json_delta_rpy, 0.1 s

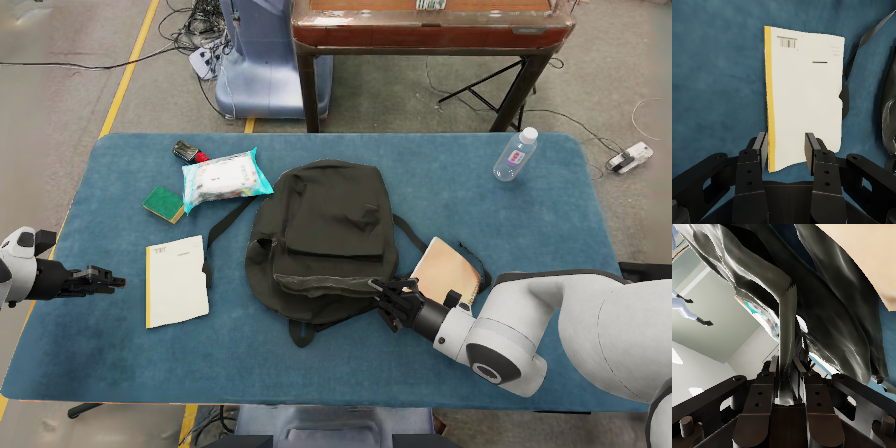R 398 -108 88, 55 80 -25, -69 26 -68, 11. L 406 461 107, 13 -45 -89, 19 -86 46, 34. Camera 215 -40 855, 40 2 -91, 0 -100 -2

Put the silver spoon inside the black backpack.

{"right": {"grip": 0.00}, "left": {"position": {"x": 0.7, "y": 2.0, "z": -1.8}}}
